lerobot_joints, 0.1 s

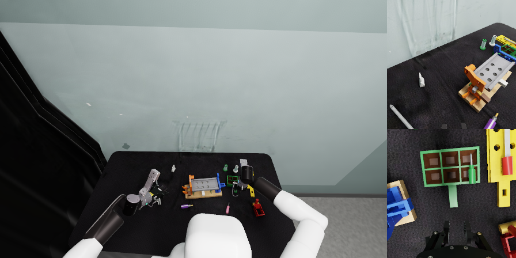R joints 76 41 -88 -83 148 37 -68, 503 -213 89, 20 -3 -98, -11 -99 1, 23. L joints 18 71 -3 -123 -65 34 -2, 432 234 178, 66 -42 -62, -54 -84 0, 23. Camera -79 65 1197, 70 2 -71, 5 -100 3
{"right_j1.pos": 75.7, "right_j2.pos": 41.5, "right_j3.pos": -88.3, "right_j4.pos": -83.0, "right_j5.pos": 147.7, "right_j6.pos": 37.1, "right_j7.pos": -68.3, "right_grip.pos": 34, "left_j1.pos": 18.5, "left_j2.pos": 70.6, "left_j3.pos": -3.3, "left_j4.pos": -123.0, "left_j5.pos": -64.9, "left_j6.pos": 34.2, "left_j7.pos": -1.6, "left_grip.pos": 34}

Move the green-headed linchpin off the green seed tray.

{"right_j1.pos": 78.0, "right_j2.pos": 38.1, "right_j3.pos": -88.0, "right_j4.pos": -72.0, "right_j5.pos": 148.0, "right_j6.pos": 46.7, "right_j7.pos": -65.8, "right_grip.pos": 35, "left_j1.pos": 18.5, "left_j2.pos": 70.6, "left_j3.pos": -3.3, "left_j4.pos": -123.0, "left_j5.pos": -64.9, "left_j6.pos": 34.2, "left_j7.pos": -1.6, "left_grip.pos": 34}
